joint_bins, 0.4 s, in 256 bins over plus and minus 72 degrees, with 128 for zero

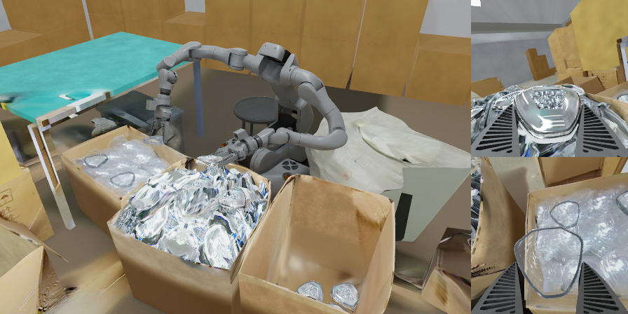R joints 56 -85 -106 -107 134 -53 -38, 558 -335 553, 44 17 -88, 0 -98 -19, 113. L joints 54 52 35 -141 -27 21 42, 563 93 608, 98 -21 -5, -22 -94 -28, 118. Camera 1476 1079 1552, -61 -56 -56, -68 73 0

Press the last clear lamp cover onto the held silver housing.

129 128 127 115 139 142 116 208 126 126 131 131 136 128 128 164
